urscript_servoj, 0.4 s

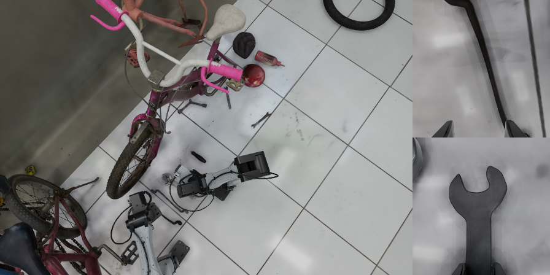R joints 51 64 16 -20 25 46, 180 -120 14, 54 0 -84, 1 -100 1, 16. L joints -34 78 58 -66 -1 -18, 196 103 118, 7 -3 -100, -27 -96 1, 30. Camera 6 -77 1420, 15 -18 -97, -81 -59 -1
servoj([0.8940, 1.1221, 0.2815, -0.3447, 0.4399, 0.7956]) # right
rq_move(215) # right
servoj([-0.5856, 1.3654, 1.0122, -1.1476, -0.0141, -0.3153]) # left
rq_move(177) # left

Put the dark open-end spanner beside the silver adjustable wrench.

servoj([0.9031, 1.1349, 0.2770, -0.3295, 0.4620, 0.8041]) # right
rq_move(255) # right
